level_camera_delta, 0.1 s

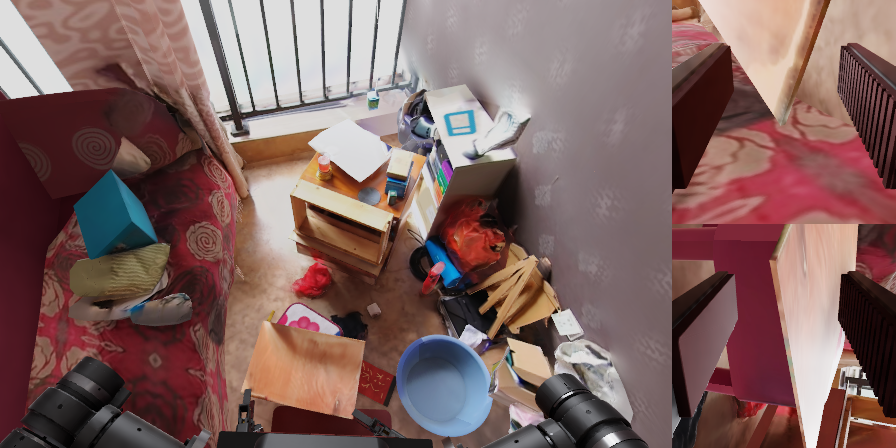R 78 1392 134, -79 32 53, -24 -95 21, 46. L -288 1390 188, -11 51 85, 8 86 -50, 48. Camera 1194, 0 84 54, 100 0 0

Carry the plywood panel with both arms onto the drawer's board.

R482506513500501500495 L498507512501500500492
